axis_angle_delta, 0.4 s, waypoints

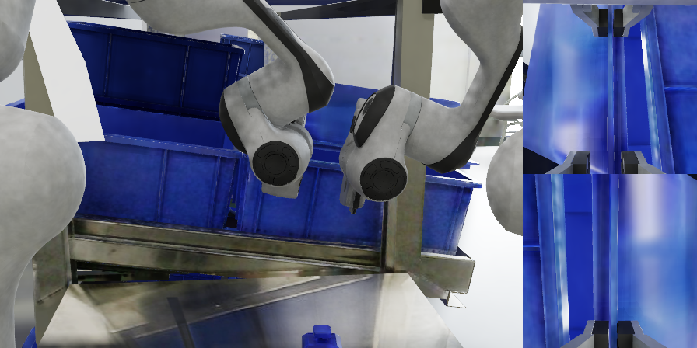R 657 -203 215, 100 -8 -4, 2 -15 99, 5. L 655 -85 238, 97 -23 -5, -1 16 -99, 24. Camera -470 73 451, 97 -8 -24, -8 -100 0

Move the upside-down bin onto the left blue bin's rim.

right position: 0.2 -0.1 0.0; rotation: -0.55 0.28 -0.79 0.2; gripper: 0.0
left position: 0.6 -0.3 -0.3; rotation: -0.12 0.87 -0.48 0.8; gripper: 2.4
